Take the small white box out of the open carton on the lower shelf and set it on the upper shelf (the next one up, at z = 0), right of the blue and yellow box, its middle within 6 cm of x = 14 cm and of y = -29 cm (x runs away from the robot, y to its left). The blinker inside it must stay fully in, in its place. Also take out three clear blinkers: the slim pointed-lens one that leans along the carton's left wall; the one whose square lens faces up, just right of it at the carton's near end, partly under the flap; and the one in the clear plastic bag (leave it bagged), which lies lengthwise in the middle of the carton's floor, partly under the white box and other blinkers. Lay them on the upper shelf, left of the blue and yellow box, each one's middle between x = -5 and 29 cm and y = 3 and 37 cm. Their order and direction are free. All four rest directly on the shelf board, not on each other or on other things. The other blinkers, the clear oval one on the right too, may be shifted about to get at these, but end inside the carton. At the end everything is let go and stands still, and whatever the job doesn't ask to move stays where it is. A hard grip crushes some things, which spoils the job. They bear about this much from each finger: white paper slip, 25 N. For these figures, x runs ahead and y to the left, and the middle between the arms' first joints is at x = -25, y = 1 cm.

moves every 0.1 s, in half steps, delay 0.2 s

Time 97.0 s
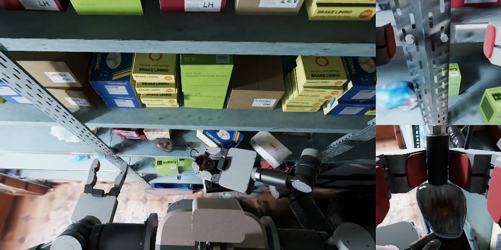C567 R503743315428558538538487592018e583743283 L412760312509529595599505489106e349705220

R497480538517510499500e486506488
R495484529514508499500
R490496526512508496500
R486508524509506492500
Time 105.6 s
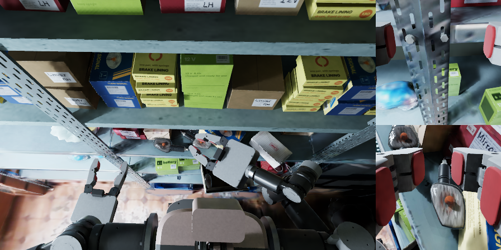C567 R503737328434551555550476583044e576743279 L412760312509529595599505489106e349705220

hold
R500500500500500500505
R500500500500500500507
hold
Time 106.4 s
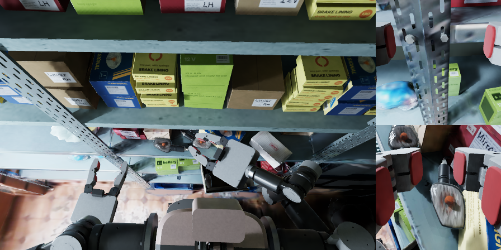C567 R503737328434551555550476583041e576743279 L412760312509529595599505489106e349705220

hold
R500500500500500500509
hold
hold
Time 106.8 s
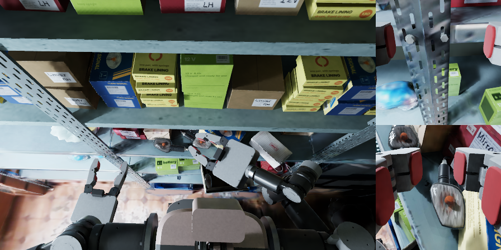C567 R503737328434551555550476583044e576743279 L412760312509529595599505489106e349705220

R500500500500500500505
R500500500500500500505
hold
hold
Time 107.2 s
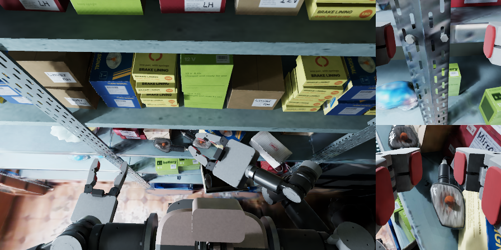C567 R503737328434551555550476583040e576743279 L412760312509529595599505489106e349705220

R500500500500500500508
hold
hold
hold
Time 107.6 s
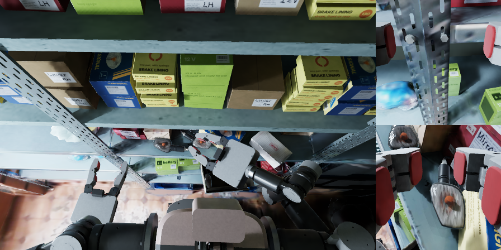C567 R503737328434551555550476583038e576743279 L412760312509529595599505489106e349705220

R500500500500500500509
hold
hold
R500500500500500500505
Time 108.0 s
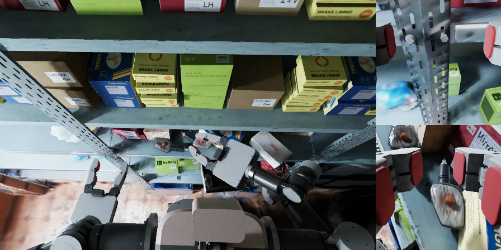C567 R503737328434551555550476583036e576743279 L412760312509529595599505489106e349705220

R500500500500500500508
hold
hold
R500500500500500500506
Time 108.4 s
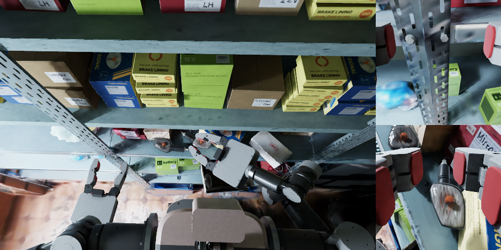C567 R503737328434551555550476583035e576743279 L412760312509529595599505489106e349705220

R500500500500500500507
hold
hold
R500500500500500500509
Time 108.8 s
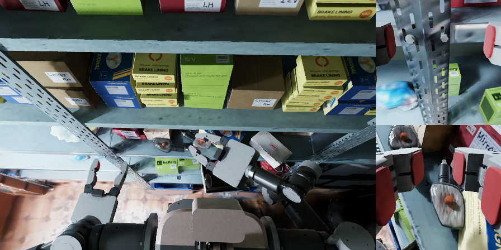C567 R503737328434551555550476583033e576743279 L412760312509529595599505489106e349705220

hold
hold
R500500500500500500505
R500500500500500500506
